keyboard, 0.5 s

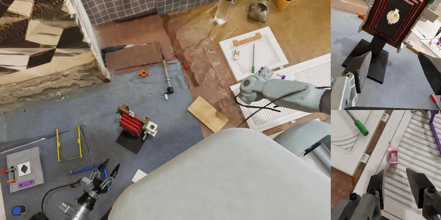R 424 1117 450, 34 87 36, 73 0 -69, 31. L -215 1048 87, 48 17 86, 81 -47 -36, 61. Camera 1202, 0 96 29, 100 0 0

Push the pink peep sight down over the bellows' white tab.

R> d10 f25 w11 e1 L> x1
